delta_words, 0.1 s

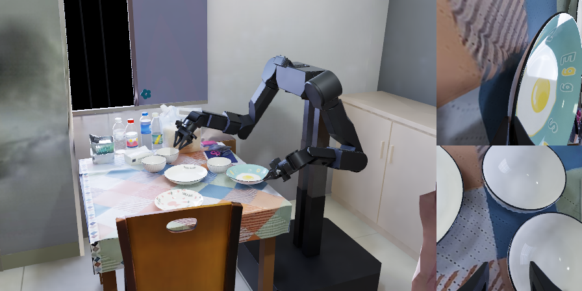R -200 696 1896, -53 73 -44, -75 -17 64, 33. L 203 734 1597, -73 63 27, -49 -76 43, 3. Camera 796, 0 34 94, 100 0 0

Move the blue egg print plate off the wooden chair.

R right 0 open 1 L right 4 down 21 near 2 ccw 1 tipright 1 close 3
